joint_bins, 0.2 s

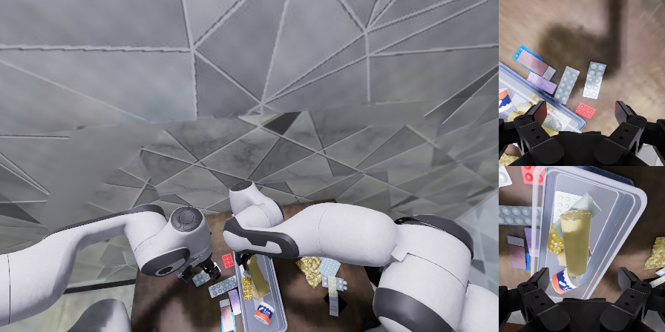R joints 14 17 -24 -120 18 111 -31, 272 14 140, -38 -17 -91, 41 -91 -1, 85. L joints -13 -46 36 -167 30 123 120, 243 196 208, 0 0 -100, 70 71 0, 85. Camera -42 72 1067, 63 -4 -77, -4 -100 1

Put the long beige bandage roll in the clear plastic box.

125 115 127 118 121 127 128 255 128 128 128 128 128 128 128 254
